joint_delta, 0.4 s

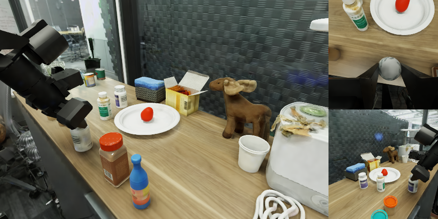R joints 9 92 59 -27 0 0, 380 61 80, 49 9 -87, 16 -99 -1, 34. Camera 252 -370 308, 65 62 -45, 69 -72 -1

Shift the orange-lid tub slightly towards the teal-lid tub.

R501501498505504498521
